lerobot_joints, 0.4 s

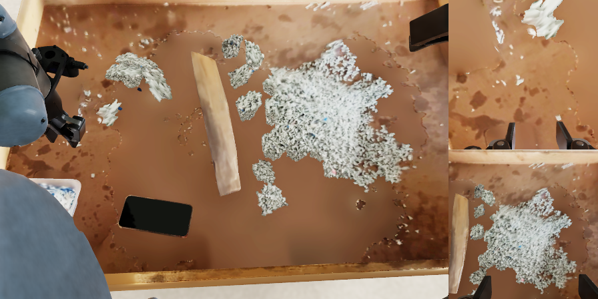R joints -71 -54 -112 -77 81 15, 380 -307 433, 49 0 -87, 1 -100 1, 88. L joints -68 -93 -124 -54 90 40, 451 290 103, -1 0 -100, -31 -95 0, 45. Camera 67 6 767, 46 -6 -89, -7 -100 3
{"right_j1.pos": -71.2, "right_j2.pos": -53.8, "right_j3.pos": -111.8, "right_j4.pos": -76.6, "right_j5.pos": 81.0, "right_j6.pos": 15.1, "right_grip.pos": 100, "left_j1.pos": -67.7, "left_j2.pos": -92.5, "left_j3.pos": -124.0, "left_j4.pos": -53.7, "left_j5.pos": 90.2, "left_j6.pos": 40.0, "left_grip.pos": 51}

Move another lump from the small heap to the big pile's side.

{"right_j1.pos": -71.2, "right_j2.pos": -53.8, "right_j3.pos": -111.8, "right_j4.pos": -76.6, "right_j5.pos": 81.0, "right_j6.pos": 15.1, "right_grip.pos": 100, "left_j1.pos": -77.9, "left_j2.pos": -106.3, "left_j3.pos": -106.2, "left_j4.pos": -57.7, "left_j5.pos": 90.3, "left_j6.pos": 53.8, "left_grip.pos": 51}
